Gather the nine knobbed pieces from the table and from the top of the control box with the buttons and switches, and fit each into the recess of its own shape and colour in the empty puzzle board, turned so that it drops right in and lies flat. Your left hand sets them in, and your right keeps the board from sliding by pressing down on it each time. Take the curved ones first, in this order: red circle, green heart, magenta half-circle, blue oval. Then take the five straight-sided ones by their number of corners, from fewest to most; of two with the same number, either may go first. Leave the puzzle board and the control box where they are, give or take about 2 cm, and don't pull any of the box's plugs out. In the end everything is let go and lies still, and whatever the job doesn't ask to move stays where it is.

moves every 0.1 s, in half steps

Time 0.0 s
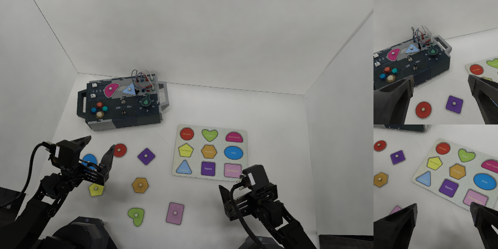C564 R536673286467572560592512537069 L442654309528543586594507466069

R507510515502494500460 L497520508490498503463
R515522531502490500460 L491542515480496506463
R528536548500488502460 L483580530455494512477
R526530546503488506464 L484558525465492509495
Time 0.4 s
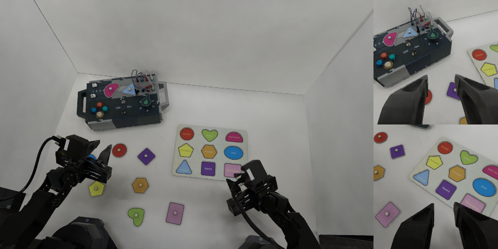C564 R539677291462573558588508548016 L441663311524558578594507465032

R530534562505482510476 L479568532455490510500
R538550585507466511494 L475592540443490513500
R552558608509458513500 L464626549429488516500
R557554623512454517500 L463636556425486519500
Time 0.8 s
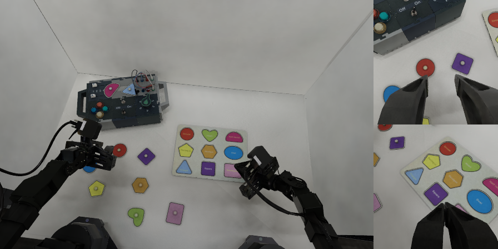C564 R546689304447570548572507569000 L437682317514585552595504468032

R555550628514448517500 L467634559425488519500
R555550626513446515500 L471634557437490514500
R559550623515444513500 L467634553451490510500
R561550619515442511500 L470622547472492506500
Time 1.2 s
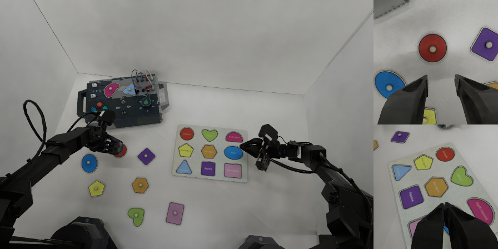C564 R556701326427562530544508589000 L432708325504599516596501472032

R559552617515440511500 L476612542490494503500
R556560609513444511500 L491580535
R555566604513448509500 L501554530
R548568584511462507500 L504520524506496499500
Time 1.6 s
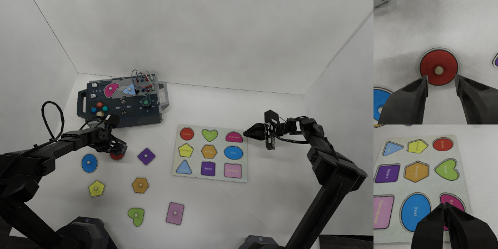C564 R564717344417555507513506599000 L431724329502599512596501473032

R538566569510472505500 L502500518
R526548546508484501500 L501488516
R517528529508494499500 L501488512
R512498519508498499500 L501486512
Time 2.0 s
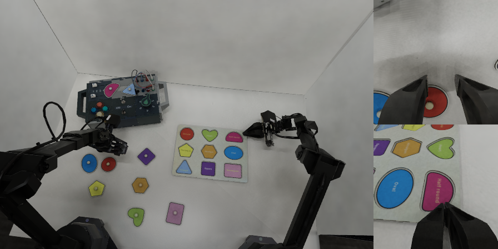C564 R568730349415553500504506600000 L431725329502599512596501473032

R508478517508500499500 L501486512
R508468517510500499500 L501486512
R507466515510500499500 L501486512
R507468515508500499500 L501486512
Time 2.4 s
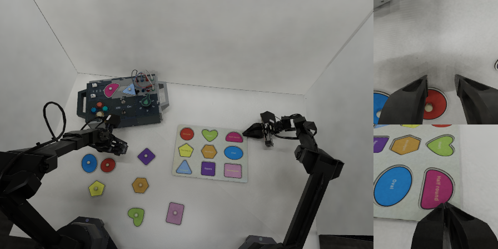C564 R568732350415553500504505600000 L431725329502599512596501473032

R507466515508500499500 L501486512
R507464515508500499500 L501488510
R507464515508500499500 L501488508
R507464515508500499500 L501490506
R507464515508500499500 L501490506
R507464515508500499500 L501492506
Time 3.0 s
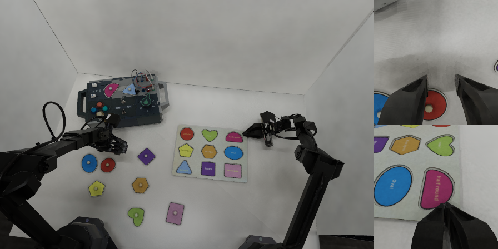C564 R568732350415553500504505600000 L431724330502599513597501474032

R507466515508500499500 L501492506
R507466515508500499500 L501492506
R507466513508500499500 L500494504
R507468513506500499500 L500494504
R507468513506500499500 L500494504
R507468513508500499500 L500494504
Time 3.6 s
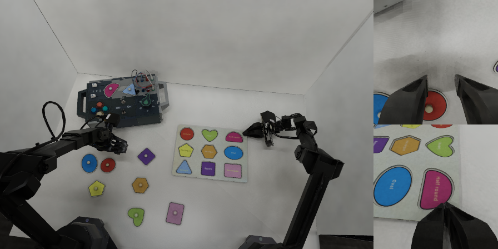C564 R568731350415553500503505600000 L431724330502599513597501474032

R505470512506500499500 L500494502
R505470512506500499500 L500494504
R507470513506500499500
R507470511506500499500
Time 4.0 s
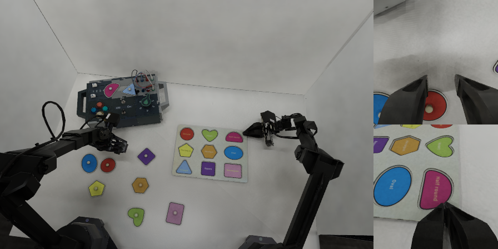C564 R568731350415553500503505600000 L431724331502599514597501474032

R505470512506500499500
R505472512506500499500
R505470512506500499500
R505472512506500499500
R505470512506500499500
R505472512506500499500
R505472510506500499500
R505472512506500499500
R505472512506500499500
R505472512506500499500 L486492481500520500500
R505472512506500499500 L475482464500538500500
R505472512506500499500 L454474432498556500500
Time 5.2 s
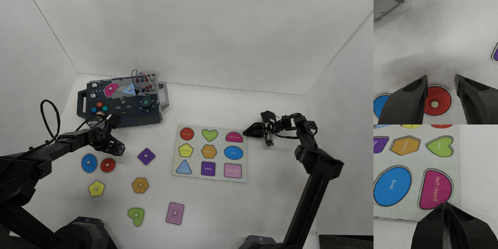C564 R568731350415553500503505600000 L429721328505599515590502456032

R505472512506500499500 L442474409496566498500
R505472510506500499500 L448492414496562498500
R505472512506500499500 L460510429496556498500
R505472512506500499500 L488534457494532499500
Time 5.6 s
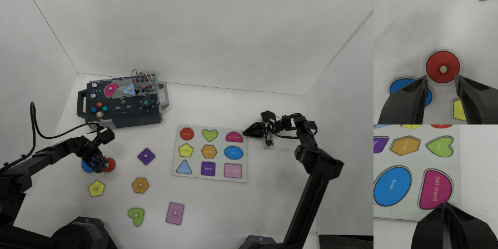C564 R568731350415553500503505600000 L421718317510599512566503425032

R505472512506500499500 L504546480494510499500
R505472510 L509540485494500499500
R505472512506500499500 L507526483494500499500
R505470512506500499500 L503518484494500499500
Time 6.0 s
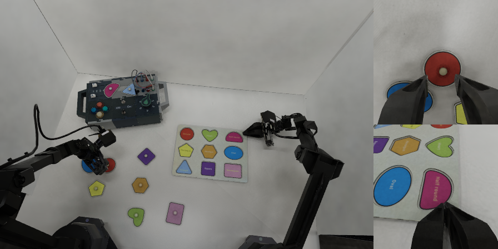C564 R568731350415553500503505600000 L422721317510599512564503423032

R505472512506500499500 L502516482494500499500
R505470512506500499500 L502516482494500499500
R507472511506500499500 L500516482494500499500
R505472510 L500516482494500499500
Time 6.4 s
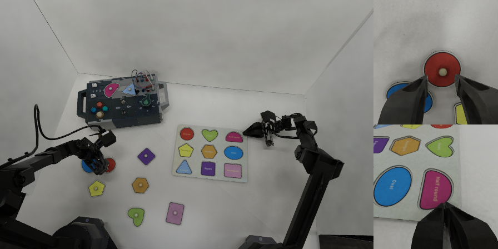C564 R568731350415553500503505600000 L422722317511599512564503423032

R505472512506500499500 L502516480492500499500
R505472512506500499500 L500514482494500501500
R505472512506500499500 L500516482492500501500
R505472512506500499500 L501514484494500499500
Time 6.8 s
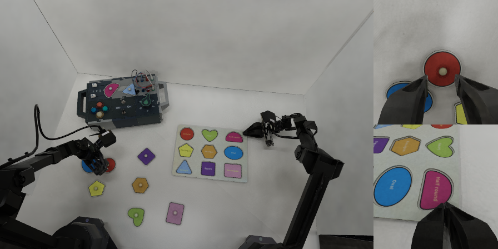C564 R568731350415553500503505600000 L422722317510599512564503423032

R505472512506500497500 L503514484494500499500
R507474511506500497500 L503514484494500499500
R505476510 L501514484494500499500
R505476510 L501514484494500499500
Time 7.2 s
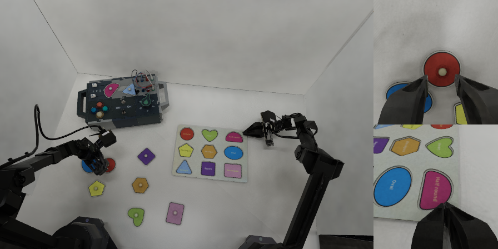C564 R568730350415553500503504600000 L422722317510599512564503423032

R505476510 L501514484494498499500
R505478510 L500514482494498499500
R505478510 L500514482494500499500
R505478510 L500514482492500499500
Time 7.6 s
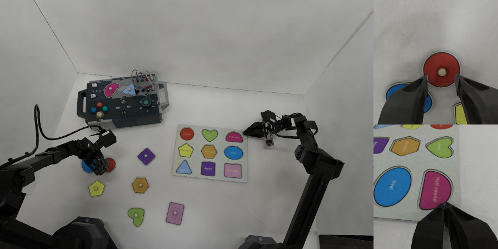C564 R568730350415553500503504600000 L422722317511599512564503423032

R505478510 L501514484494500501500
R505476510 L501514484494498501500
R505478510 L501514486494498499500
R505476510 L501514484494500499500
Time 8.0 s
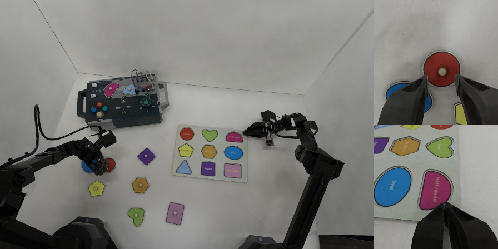C564 R568730350415553500503504600000 L422722317510599512564503423032

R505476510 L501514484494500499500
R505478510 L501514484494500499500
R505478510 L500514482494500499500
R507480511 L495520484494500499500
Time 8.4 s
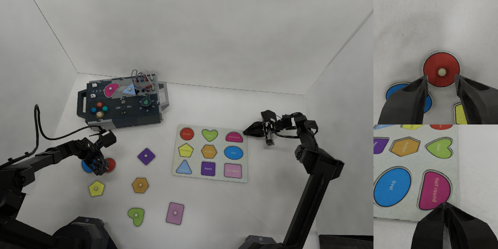C564 R568730351415553501503504600000 L422722317511599512563503423032

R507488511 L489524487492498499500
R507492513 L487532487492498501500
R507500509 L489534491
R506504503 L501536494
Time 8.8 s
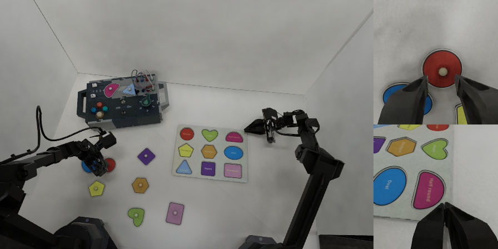C564 R569728353416554502503501600000 L421725316510599510563502423032

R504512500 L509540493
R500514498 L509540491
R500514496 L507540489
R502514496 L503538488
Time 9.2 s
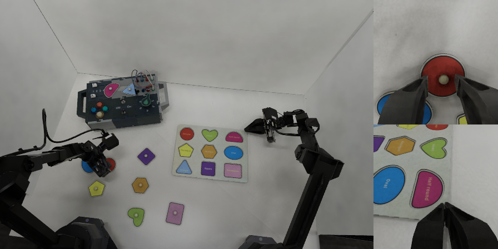C564 R569728353416554502503500600000 L422730317510599511564502423032

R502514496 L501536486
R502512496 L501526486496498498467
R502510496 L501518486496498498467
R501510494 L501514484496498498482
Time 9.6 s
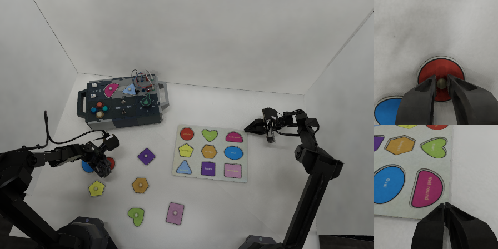C564 R569729353416554502503500600000 L422732317511599512564502423012

R502510496 L501514484494500499488
R500508496 L500514482494500499488
R500508496 L500514482494500501488
R500506496 L499488486492500501490
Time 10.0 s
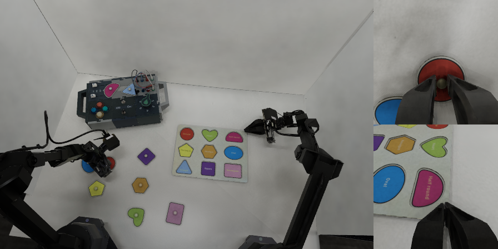C564 R569729353416554502503501600000 L422732317510599512564502423012

R500506496 L499462492494500499490
R500506496 L514446503
R500506498 L529444509
R500506498 L568462524498506500490
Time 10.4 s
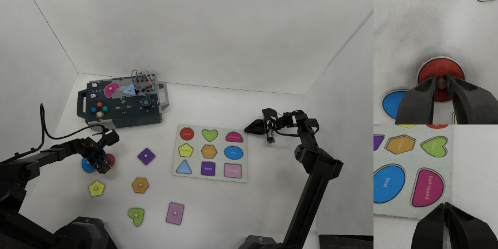C564 R569729353416554502503501600000 L425723319511599510565501424012

R500506498 L600478535498510502490
R500506498 L627490549498514500490
R502504498 L639498556498514500490
R500504498 L642506560498514502490
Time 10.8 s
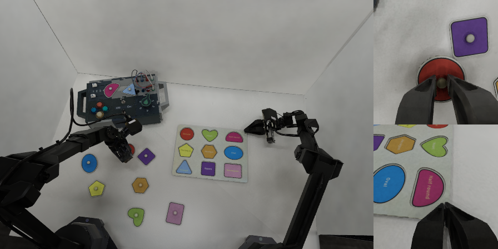C564 R569730353416554502503501600000 L447719329511599511560502420012

R502504498 L642508564498514502490
R502504498 L644510565498514502490
L643510568500512500490
L643514568500510500490
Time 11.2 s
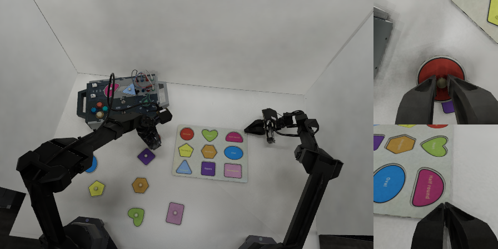C564 R569730353416554502503501600000 L473720342512599511554503416012

L643518568500510500490
L632530557498508502490
L621538550500506502490
L589540526
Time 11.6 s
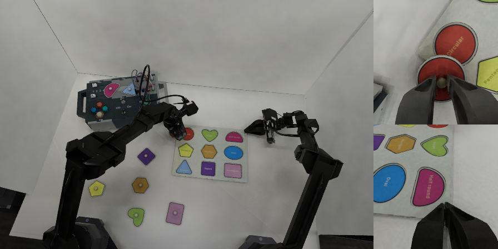C564 R570730353416554502503502600000 L496725352512599511551504414012

L563536506
L534526499
L518518498
L506510501
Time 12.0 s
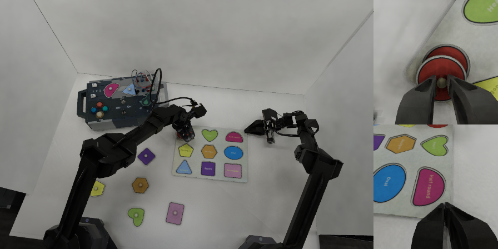C564 R570730353416554502503502600000 L502729352511599511550504413012

L504504502
L504504502
hold
L502502502
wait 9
R500516498 L510502497
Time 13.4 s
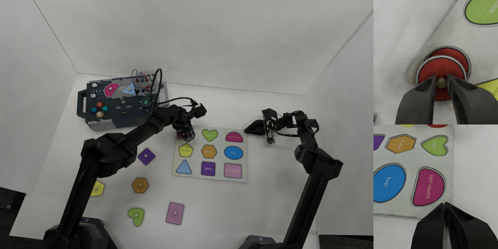C564 R569730353416554501503502600000 L502729352511599511550504414012

R498532496 L518504496
R498526496 L520506494
R502512500 L518508494
R502512498 L508508497
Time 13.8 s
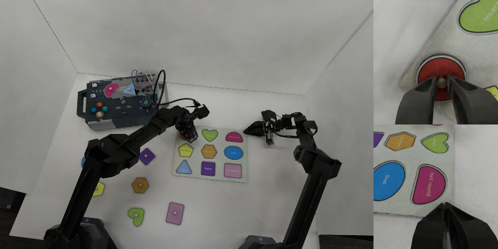C564 R569732353415553502503502600000 L505730352512599511550504414012

R502512498 L502506500
R502512498 L500506498
R502512498 L500504500
R502512496
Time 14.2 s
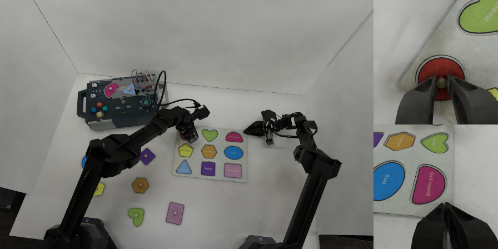C564 R569732353415553502503502600000 L506731351512599511550504414012

R500512496
R500512496
R500512496
R500512496
R500512496
R502510498
R502510498
R500510498
R500510498
R500510496
R502512496
R500510498
R500510498
R502512496
R502512496
R500512496
R500510496
R500510496
R502510498
R502512496
R500510496 L502502498500502500520
R502512496 L502502498500502500520
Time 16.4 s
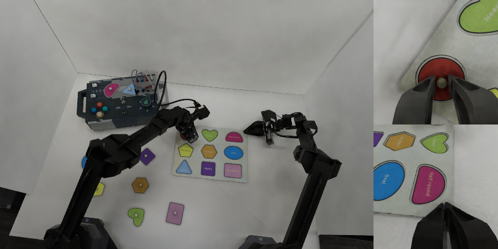C564 R569732353415553502503502600000 L506731351511599511550504414022

R502512496 L500502500500500500516
R502512496
R502512496 L500472504
R500512496 L503442506
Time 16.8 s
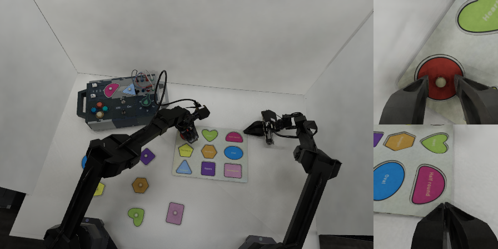C564 R569732353415553502503502600000 L505731351510599510550503413031

R500512496 L493426493
R502512496 L486412481502500500500
R502512496 L460426439498498504500
R502512496 L437442403495498510500
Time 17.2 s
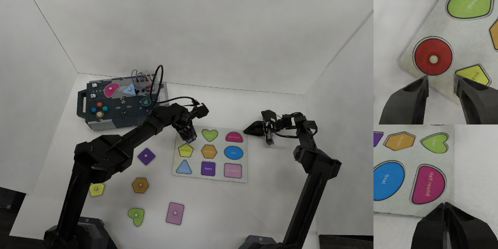C564 R569732353415553502503502600000 L501720344508599508551503414031

R500506498 L421460379491496515500
R500502500 L414474367489496517500
L410486363488496519500
L405492362488496519500
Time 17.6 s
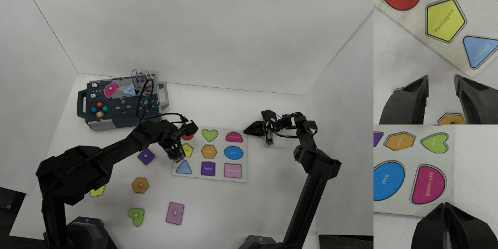C564 R569732353415553502503502600000 L487716322498600501553502415031

L405498360488498519500
L405502360486498519500
L405508360486496521500
L401514356486496521500
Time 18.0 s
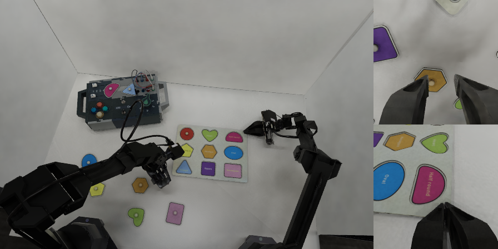C564 R569732353415553502503502600000 L471715298486599493555502417031

L401518356486498519500
L401522356486498519500
L414532373487498515500
L428540388491498513500
